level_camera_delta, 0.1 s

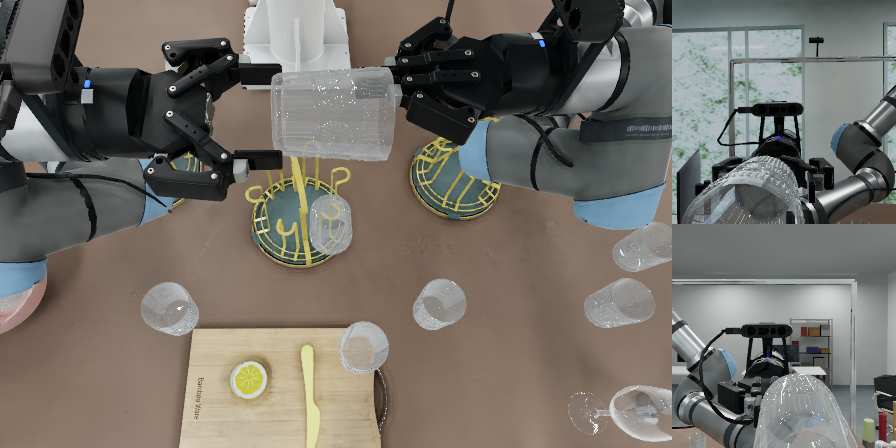R -25 302 237, 100 0 5, 5 0 -100, 88. L 49 299 273, -99 0 -12, -12 0 99, 9. Camera 815, 6 91 41, 100 -7 0

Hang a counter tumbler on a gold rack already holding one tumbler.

R507500500500500500459 L500500500500500500491
